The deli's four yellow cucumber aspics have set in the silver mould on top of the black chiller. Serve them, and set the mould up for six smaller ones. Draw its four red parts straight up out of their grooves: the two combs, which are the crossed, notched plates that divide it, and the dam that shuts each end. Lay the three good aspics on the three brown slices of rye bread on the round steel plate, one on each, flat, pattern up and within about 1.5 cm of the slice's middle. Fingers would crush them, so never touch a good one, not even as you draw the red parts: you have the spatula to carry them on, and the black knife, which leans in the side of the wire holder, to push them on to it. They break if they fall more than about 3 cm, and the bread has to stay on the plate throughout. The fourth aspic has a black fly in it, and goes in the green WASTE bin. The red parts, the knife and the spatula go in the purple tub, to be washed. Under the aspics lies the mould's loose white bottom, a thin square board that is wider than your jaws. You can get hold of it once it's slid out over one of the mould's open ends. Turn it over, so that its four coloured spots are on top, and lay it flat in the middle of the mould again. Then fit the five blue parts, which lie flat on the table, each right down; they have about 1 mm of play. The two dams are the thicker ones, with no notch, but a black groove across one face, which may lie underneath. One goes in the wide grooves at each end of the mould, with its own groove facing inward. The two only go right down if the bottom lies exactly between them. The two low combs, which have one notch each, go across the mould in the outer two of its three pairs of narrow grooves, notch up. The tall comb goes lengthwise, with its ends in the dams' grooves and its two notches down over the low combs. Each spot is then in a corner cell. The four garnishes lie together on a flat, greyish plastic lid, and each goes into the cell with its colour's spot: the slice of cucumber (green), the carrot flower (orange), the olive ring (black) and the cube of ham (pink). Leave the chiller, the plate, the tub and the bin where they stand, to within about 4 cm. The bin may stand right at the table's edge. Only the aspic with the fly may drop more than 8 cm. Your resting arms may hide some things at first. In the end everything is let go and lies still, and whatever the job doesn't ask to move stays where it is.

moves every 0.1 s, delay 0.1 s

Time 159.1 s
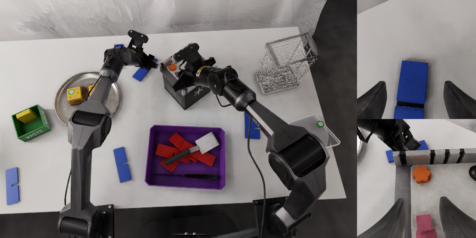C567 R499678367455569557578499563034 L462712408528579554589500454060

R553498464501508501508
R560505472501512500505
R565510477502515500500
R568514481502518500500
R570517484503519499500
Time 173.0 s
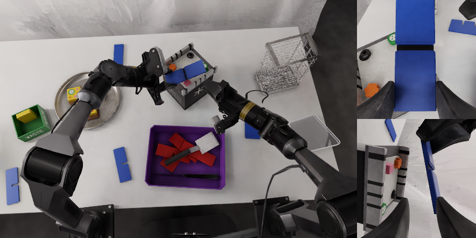C567 R516665348430522568470405500027 L490671357570565531527517405042

R481501508515475492500
R485502507512479494500
R492503505507487496500
R497504503502494498500
R500505502
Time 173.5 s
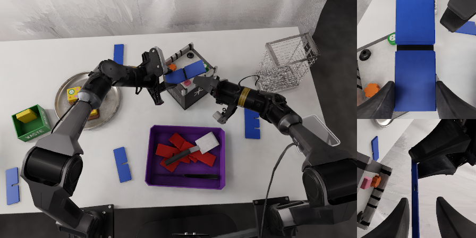C567 R508663351414518549466410473027 L490671357570565531527517405042

R502505502
R502505502
R502505502
R502504502
R501503501
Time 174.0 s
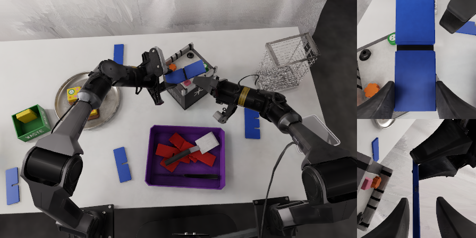C567 R508663351414518547466410472027 L490671357570565531527517405042

hold
hold
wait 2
R490503506
R481505512500500501500
R473505517
